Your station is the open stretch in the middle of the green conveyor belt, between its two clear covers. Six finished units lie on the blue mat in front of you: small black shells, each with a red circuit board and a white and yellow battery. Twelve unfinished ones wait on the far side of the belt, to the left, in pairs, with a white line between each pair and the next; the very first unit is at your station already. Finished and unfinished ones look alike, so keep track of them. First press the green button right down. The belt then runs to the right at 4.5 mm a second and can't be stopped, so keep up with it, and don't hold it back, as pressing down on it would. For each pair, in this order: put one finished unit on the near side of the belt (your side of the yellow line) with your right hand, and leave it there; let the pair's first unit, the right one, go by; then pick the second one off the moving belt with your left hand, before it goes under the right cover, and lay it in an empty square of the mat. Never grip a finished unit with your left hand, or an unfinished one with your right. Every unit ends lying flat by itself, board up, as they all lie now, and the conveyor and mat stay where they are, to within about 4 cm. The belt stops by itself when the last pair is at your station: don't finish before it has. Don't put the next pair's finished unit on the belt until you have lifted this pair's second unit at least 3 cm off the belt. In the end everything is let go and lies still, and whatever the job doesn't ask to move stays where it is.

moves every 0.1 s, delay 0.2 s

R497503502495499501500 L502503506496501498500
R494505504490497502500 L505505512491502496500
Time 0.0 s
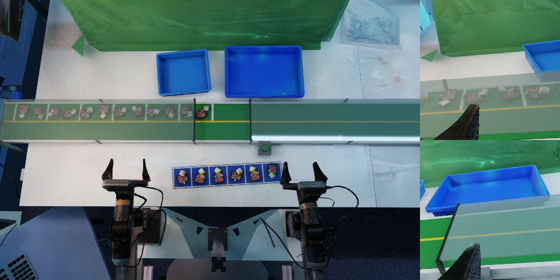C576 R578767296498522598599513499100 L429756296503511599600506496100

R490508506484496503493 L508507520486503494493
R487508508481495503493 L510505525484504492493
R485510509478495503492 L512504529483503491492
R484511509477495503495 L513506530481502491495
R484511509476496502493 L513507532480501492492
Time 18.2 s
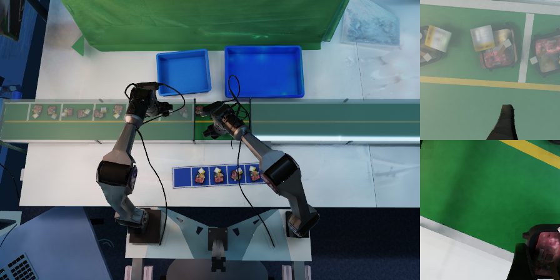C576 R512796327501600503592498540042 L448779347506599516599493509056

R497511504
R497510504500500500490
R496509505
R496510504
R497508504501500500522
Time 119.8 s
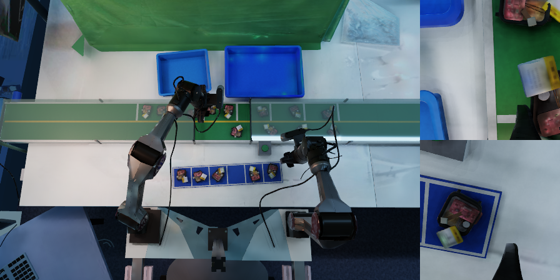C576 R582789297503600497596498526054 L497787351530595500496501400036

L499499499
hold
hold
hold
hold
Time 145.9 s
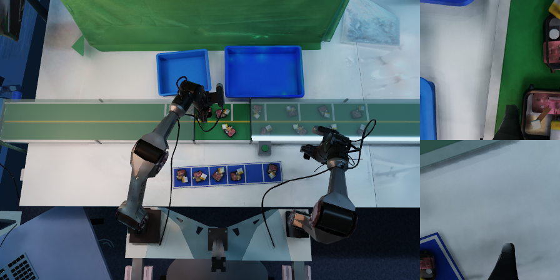C576 R597789297502600496595497470057 L498795352527596498511495401051

L504507502
L503504502
L503502502
L503501503
L503501503
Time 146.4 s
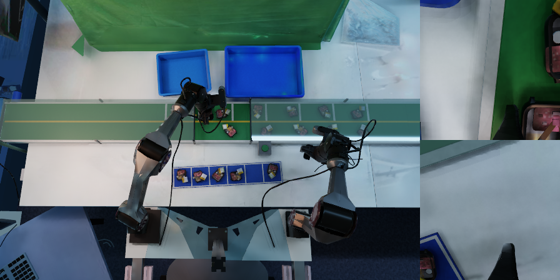C576 R597789297502600496595497470057 L499798351526597496511493401051

L503501503
L502501503501501500460
L502500503501501500460
L502500502501501500471
L502500501501501500471
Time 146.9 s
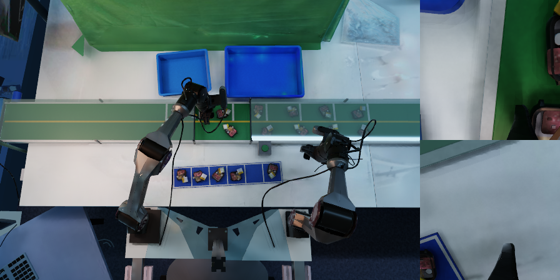C576 R597789297502600496595497470057 L500798352526596497510494401039

L501501501501500500471
L501501501
L501488501502500499490
L501475501504500497490
L501466501506500496490
L501460502507500496490
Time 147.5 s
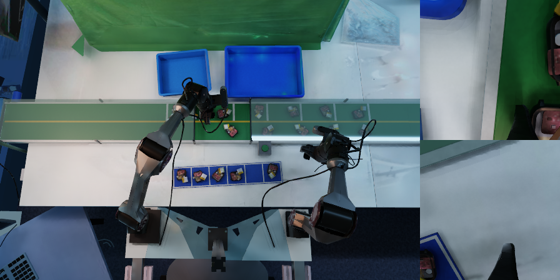C576 R597789297502600496595497470057 L501797352527596497510495401039

L500471500504499497490
L500485499
L500492499
L500494499
L500493499
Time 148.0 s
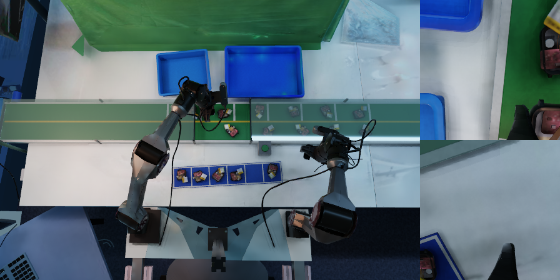C576 R597789297502600496595497470057 L501788353530595503510500400039

L500493499
L500494499
L500495500
L500497500
hold
hold
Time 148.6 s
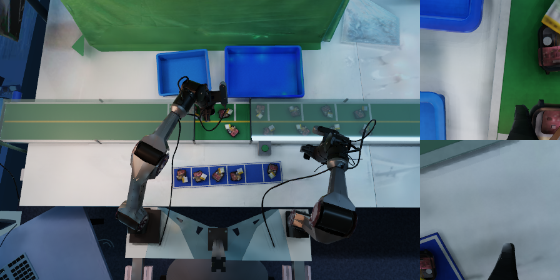C576 R597789297502600496595497470057 L501787353530595503510500401039

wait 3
L508500489
L517500478499501501490
L524501467
L528503464
L527504464499500502490
L517504477
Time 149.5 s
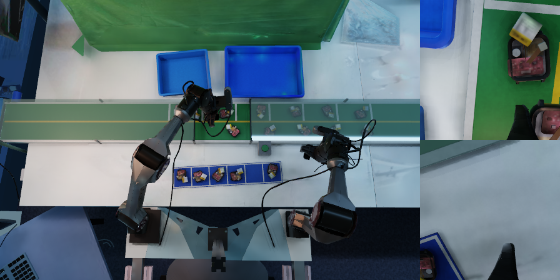C576 R597789297502600496595497470057 L509786342530595501509498400039

L517504478
L519505475
L523505470500500502490
L518504476
L518504476
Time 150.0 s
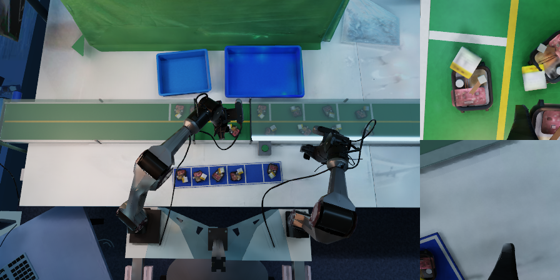C576 R597789297502600496595497470057 L517786332529596500510497401039

L519504474500500502490
L523504469
L518504476
L518504476500500501490
L519504474
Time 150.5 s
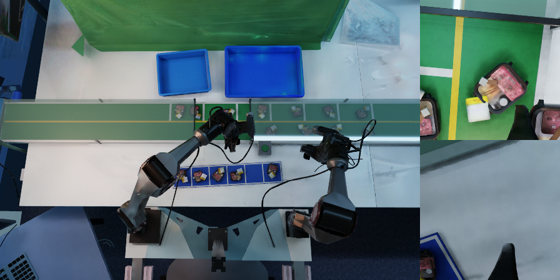C576 R597789297502600496595497470057 L526786319527596498509496401039

L523504470500500502490
L518504477
L518507477
L519512475
L523515471
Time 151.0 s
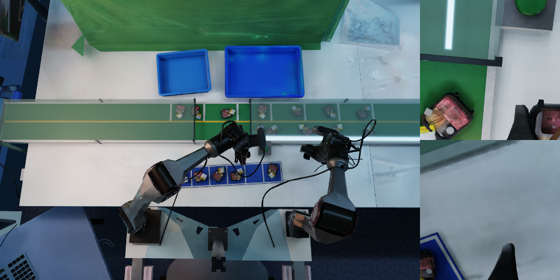C576 R597789297502600496595497470057 L534785308527596498510495401039

L519515478
L519518478500500502490
L521520478
L523522476
L518519481
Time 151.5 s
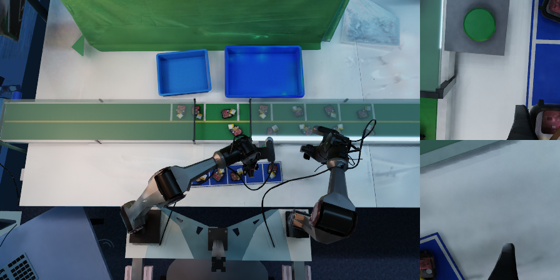C576 R597789297502600496595497470057 L542789297525597497510494401039

L513522488
L509524495
L507526497
L504526497
L501525498
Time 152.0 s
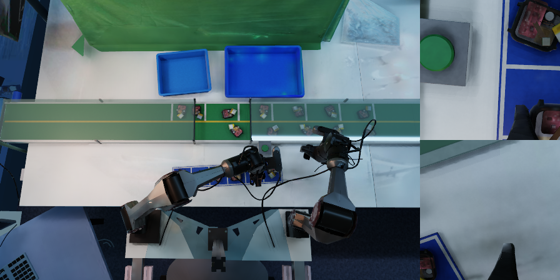C576 R597789297502600496595497470057 L546794292526596497510494401039

L500523499
L499521500
L499520500
L498520500
L498520500
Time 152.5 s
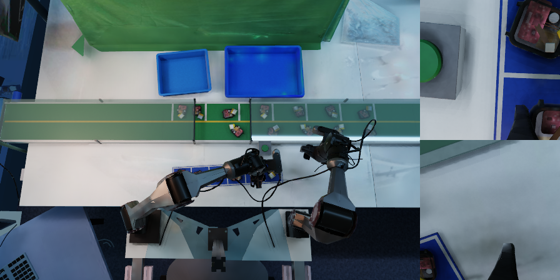C576 R597789297502600496595497470057 L547799291526596497511494401038

L498518500
L499516500
L499514500501502502516
L498513500501502502516
L498512500501502502514
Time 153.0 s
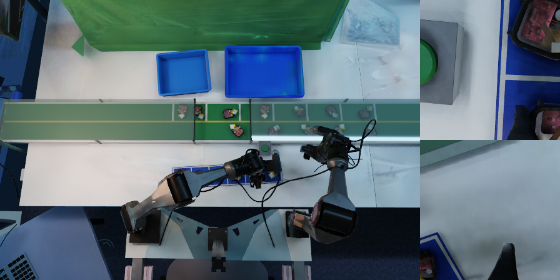C576 R597789297502600496595497470057 L547801291526596497511494401046

L498511500
L498511500
L498510500
L499507500
L500503500
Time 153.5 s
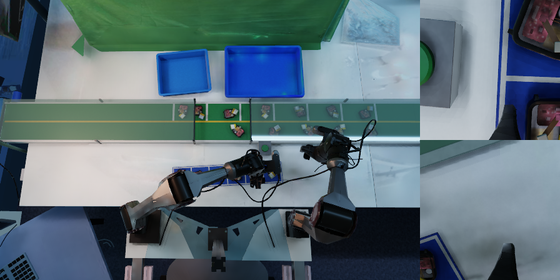C576 R597789297502600496595497470057 L547804291525597498510495401053

hold
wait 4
L496485501500499500500
L492471501
L483463507499495502500
L477458514498491503500
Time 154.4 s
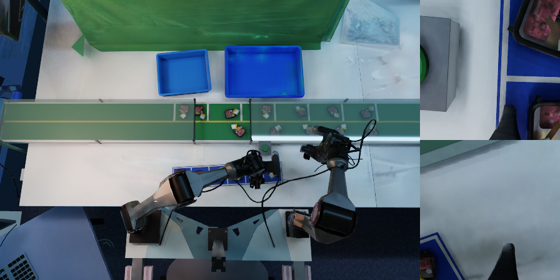C576 R597789297502600496595497470057 L546801291524597498509495401053

L473459519498488504500
L479469518499490503500
R493501497 L474476519499488502500
R486503495 L469480521499486502500
R481505493 L462481523499483502500
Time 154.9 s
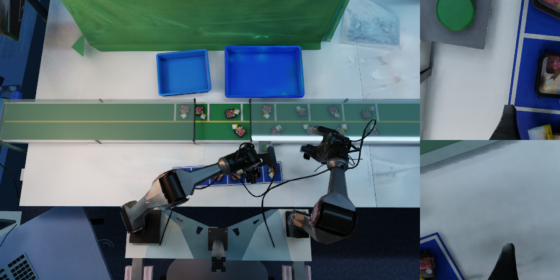C576 R597789296502600495595497470057 L538791295520598498519495402053

R486504496 L470486518499487502500
R481504496 L468491518499487501500
R474506494 L465494519499485501500
R467508491 L459495521498483501500
R476506494 L470494519499486500500
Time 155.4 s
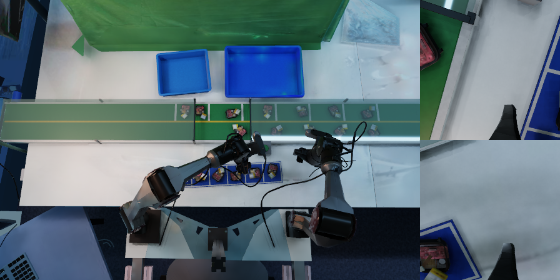C576 R587791293502600495595497470057 L524787304517599500537494407053

R475505494 L471494520500486499500
R472506493 L468495521500485499500
R466508491 L462495523500483500500
R476506494 L471495519500486500500
R476506494 L470494519500486500500
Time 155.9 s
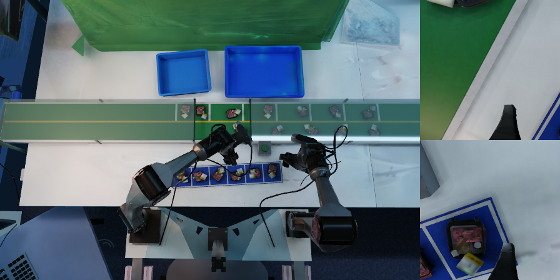C576 R576794289502600494595497470057 L513787311516599502552494415053

R474506493 L467495521501485499500
R469507491 L462495522500483499500
R478506494 L470495519501487499500
R484505496 L470495518500487500500
R487505497 L467495520500485500500
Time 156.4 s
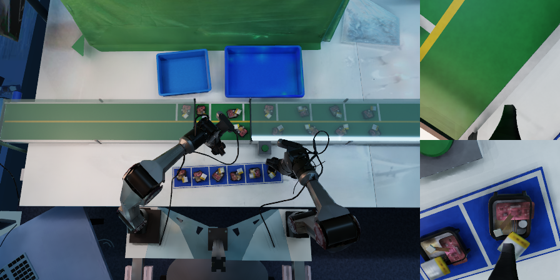C576 R565796286501600495595497469057 L500787320514599505567494426053

R485505497 L462495522500483500500
R490504498 L469495517500486500500
R495504499 L469495517500486500500
R500504500 L466496518500485500500
R501504501 L460496521500483500500
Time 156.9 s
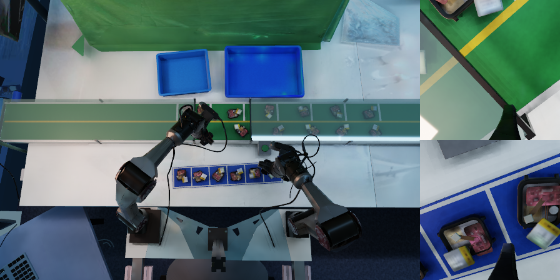C576 R560797284501600496595498469057 L488786328513599507579494439053

R501504501 L468496516500487500500
R501504501 L468495516500487500500
R501503501 L466495517499485501500
L461495520499483501500
L469495516499486500500
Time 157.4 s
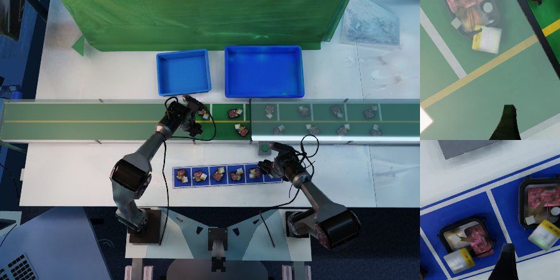C576 R560798285502600496595497469057 L475786336511599509588495454053

L470498515499487501500
L471499515498487501500
L471499515498487501500
L473499514498488500500
L479499510499491500500
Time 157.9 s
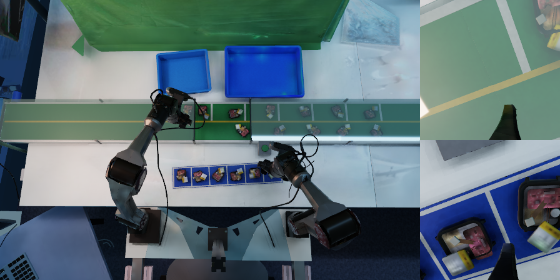C576 R560798285503600496595496469057 L464786342509599510594495467053

L483499507499492500500
L485499506499493500500
L487498506498493500500
L487498505498493500500
L488498504498494500500
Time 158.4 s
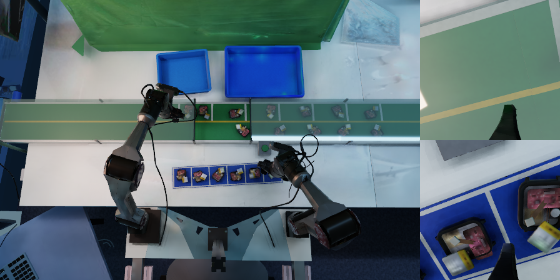C576 R560798285503600496595496469057 L458786346508599511597495475053

L488499504499494500500
L489499504499494500500
L491499503499495500500
L494498502499496500500
L495498501499497500500
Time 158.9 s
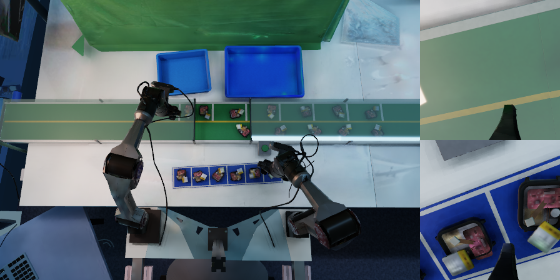C576 R560798285503600496595496469057 L455786348507599511598495480053

L496498500499497500500
L496499500499497500500
L496499500499497500500
L497499500
L498499500
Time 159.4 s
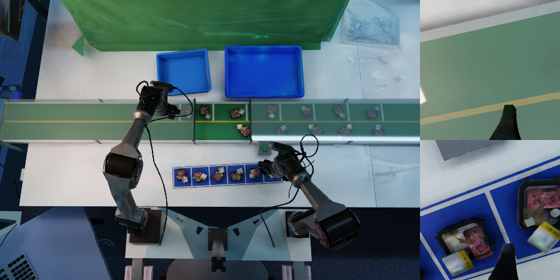C576 R560798285503600496595496469057 L454786348507599510598495481054

hold
hold
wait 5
R502508509500502500500
R504518518500503500500
R504523517
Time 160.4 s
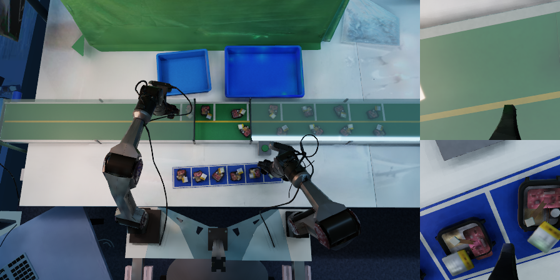C576 R560799285503600495595496469057 L454786348507599510598495482054

R502523513
R501517507
R501513503
R502508502
R502505501
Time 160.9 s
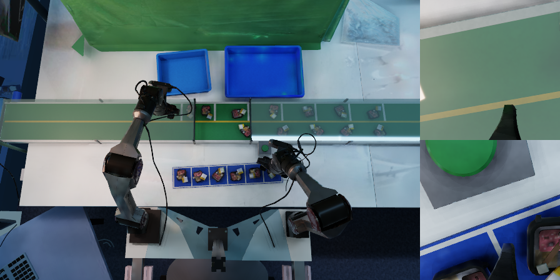C576 R561807289503600496594496467057 L454786348507599510598495482054

R501503501
hold
hold
hold
R501500500499501501460
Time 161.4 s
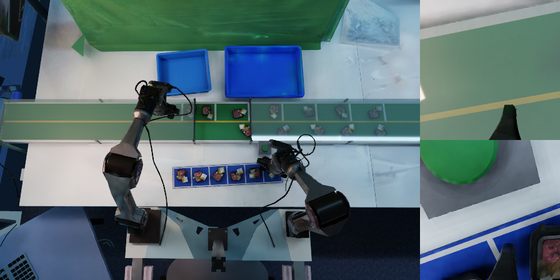C576 R561808289503600496594496467057 L454786348507599510598495482054

R501500500499501501460
R501500500500500501465
R500499500500500500472
R500499500500500500472
R500499500500501500472
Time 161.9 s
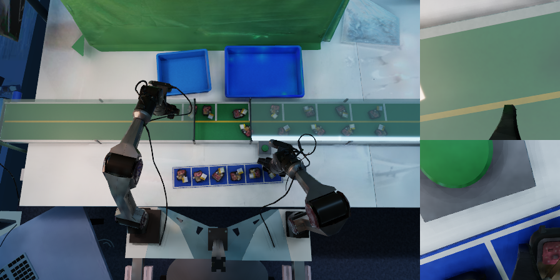C576 R561808289503600495594496467038 L454786348507599510598495482054

R500490500
R500480500
R499473501
R499470503
R499479503
R499487502
R500493502
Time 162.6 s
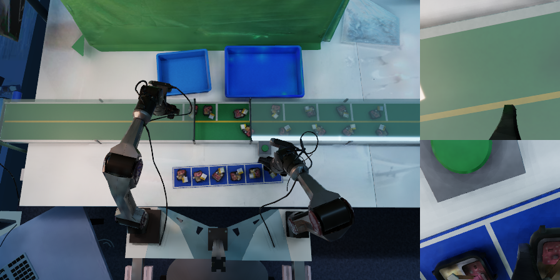C576 R561801289503600495595496468038 L454786348507599510598495482054

R499494502
R499494503
R499494503
R499496502
R500497501
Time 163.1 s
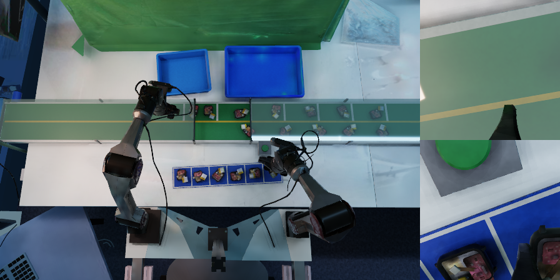C576 R561800289502600495594496467038 L454786348507599510598495482054

R500499501
hold
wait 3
R491490506500502500490
R483480512500504500490
R469472521501508501490
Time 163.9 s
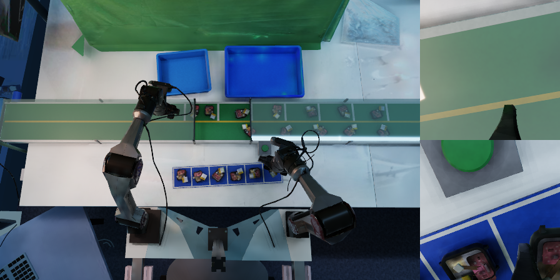C576 R561799290502600496594497466038 L454786348507599510598495482054

R459470526500511501490
R458481526500512501490
R460493524499511501490
R463501522499510501490
R474504514499507500490
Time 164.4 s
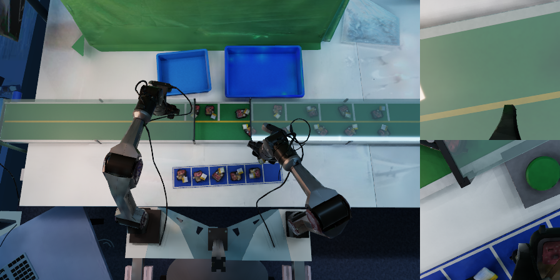C576 R545788302499600500588501453038 L454786348507599510598495482054

R473504515499507501490
R470504517499508501490
R464504522500509502490
R472504515500507501490
R472505514499507501490
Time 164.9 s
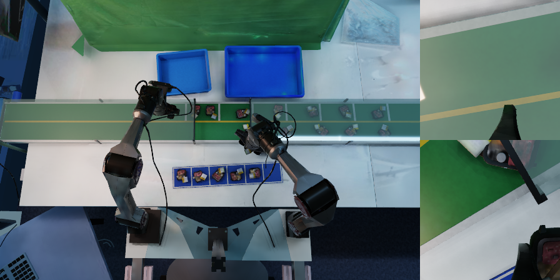C576 R531788312497600501581504442038 L454786348507599510598495482054

R469505516499507501490
R464505521499509502490
R473505514499506501490
R473505514499507501490
R470505516499507501490
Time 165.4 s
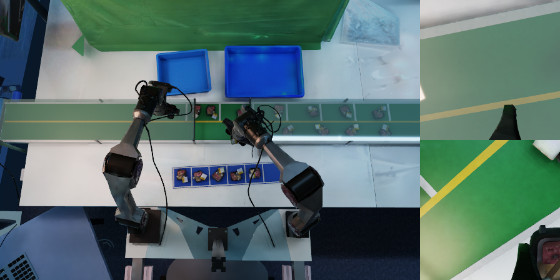C576 R520789321494600503575506434038 L454786348507599510598495482054

R465504519499509502490
R473505513499506502490
R480513508498505500490
R485519504496503498490
R486522503496502498490
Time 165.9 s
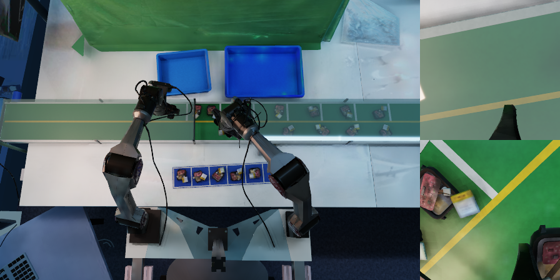C576 R509790329492600504567508426038 L454786348507599510598495482054

R490519501496501498490
R493517498497500498490
R496515497497500498490
R497515496497499498490
R497513496498499498490
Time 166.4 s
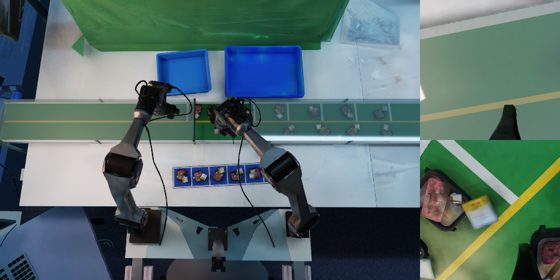C576 R507795330494600501565505424038 L454786348507599510598495482054

R497513496
R497512496498499498490
R497512496
R497511497
R497508497499499499522
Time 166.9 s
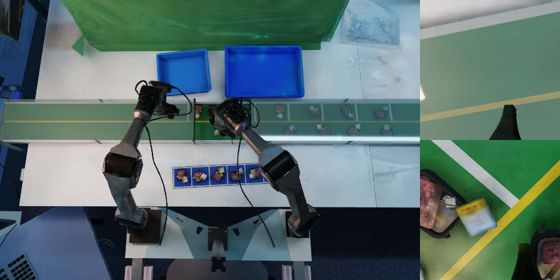C576 R507799330496600499565502424038 L454786348507599510598495482054

R497506497499499500522
R498505498499499500518
R498505498
R498505498
R498505498
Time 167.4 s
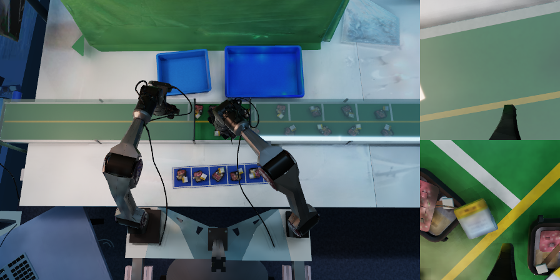C576 R507799330496600498565501424058 L454786348507599510598495482054

R498505498
R499505498
R499504498
R499503498
R499502498
R500502499
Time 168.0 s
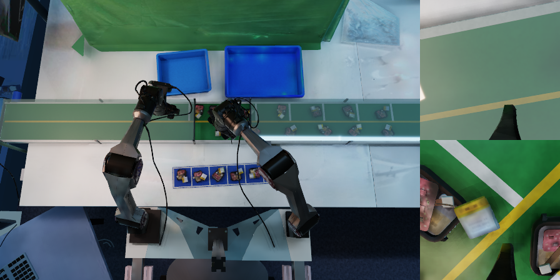C576 R507800329496600498565501424059 L454786348507599510598495482054

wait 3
R501486499502500501500
R502471499504500503500
R515466496504495502500
R527466494504491501500
R537472492502488499500
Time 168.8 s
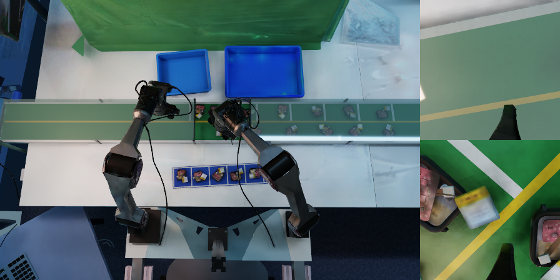C576 R507796328495600500566503425059 L454786348507599510598495482054

R544481492501488498500 L509500501
R546487492501489498500 L517500502501500500500
R547491491501489498500 L523501503502500500500
R534492495502493499500 L520501501
R533493496503493500500 L526501503502500500500
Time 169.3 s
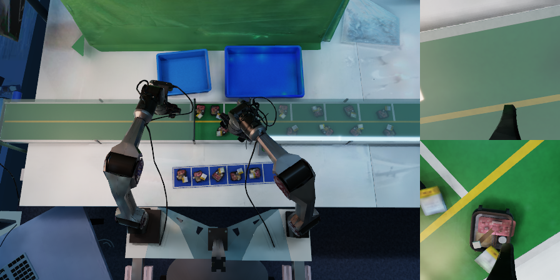C576 R524790322497600498578501437059 L457786349507599511598495483054

R536494495503492500500 L533500505503500500500
R543494493502491499500 L541500507504500500500
R534494496502493499500 L532501504504500500500
R534495496502493500500 L532501505504500499500
R537495495502493500500 L535501506504499499500
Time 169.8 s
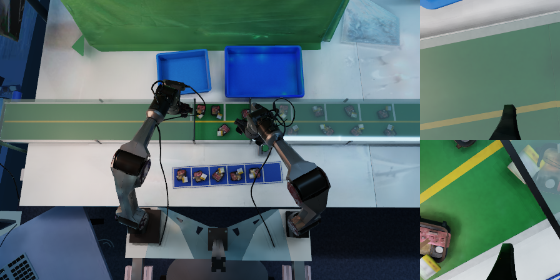C576 R540789318499600497585500447059 L470786350507599514598496482054

R543495493502492499500 L542500508505500498500
R533495495502494499500 L534500506504500499500
R533495494502493499505 L533500505504500499500
R536496494502492500505 L534500506504500499500
R543496492502491499500 L539500507504500498500
